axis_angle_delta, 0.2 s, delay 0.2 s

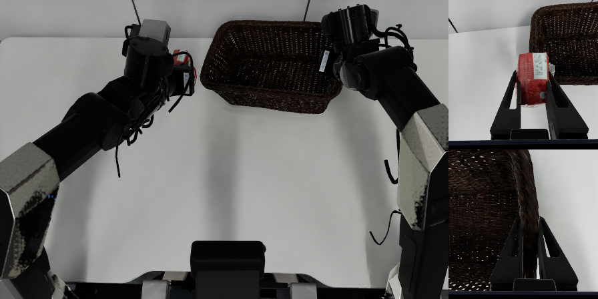R 475 -227 146, 62 -14 -77, -24 -97 -2, 16. L 434 98 197, 80 -25 -55, -21 -97 13, 24. Camera 1 -8 817, 39 2 -92, 2 -100 -2

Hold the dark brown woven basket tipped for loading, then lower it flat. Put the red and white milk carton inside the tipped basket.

right position: 0.0 0.0 0.0; rotation: -0.86 0.26 0.44 0.1; gripper: 0.0
left position: 4.8 -4.6 -0.2; rotation: -0.31 0.01 -0.95 11.6; gripper: 1.3
